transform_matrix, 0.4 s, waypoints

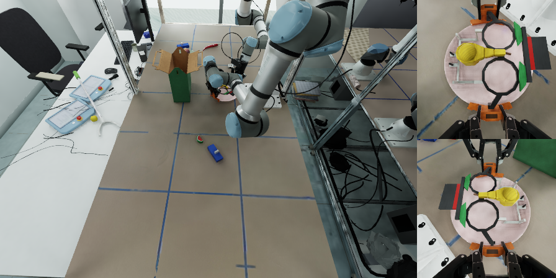R 206 -83 61, 30 28 -91, 69 -72 0, 39. L 364 72 61, -15 -15 -98, -69 73 0, 39. Camera 388 1115 996, 1 -56 -83, -100 -3 1
right matrix: 0.660 0.690 0.298 0.206 0.632 -0.724 0.278 -0.083 0.407 0.005 -0.913 0.061; gripper: 0.039
left matrix: -0.711 -0.688 -0.148 0.364 -0.672 0.726 -0.146 0.072 0.208 -0.004 -0.978 0.061; gripper: 0.039

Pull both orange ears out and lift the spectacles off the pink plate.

right matrix: 0.660 0.690 0.296 0.201 0.633 -0.724 0.276 -0.088 0.404 0.005 -0.915 0.061; gripper: 0.000
left matrix: -0.710 -0.689 -0.147 0.369 -0.673 0.725 -0.146 0.076 0.207 -0.005 -0.978 0.061; gripper: 0.000
